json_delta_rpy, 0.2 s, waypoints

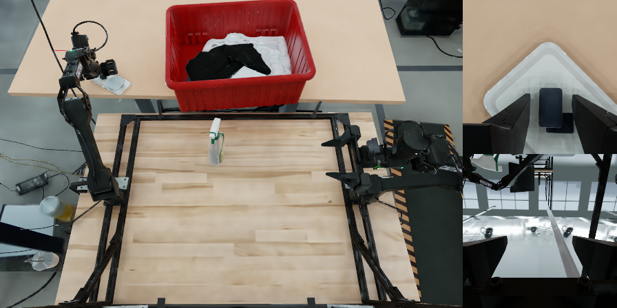R 2 -236 336, 0 100 -6, -100 0 -2, 80. L 566 606 25, 45 11 -88, 24 -97 0, 32. Camera -297 25 1002, 43 -1 -90, -1 -100 0

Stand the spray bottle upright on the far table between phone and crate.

{"right": {"position": {"x": 0.0, "y": 0.0, "z": -0.1}}, "left": {"position": {"x": -12.6, "y": -6.9, "z": 21.5}, "rotation": {"roll": 0.9, "pitch": -3.4, "yaw": -0.8}}}
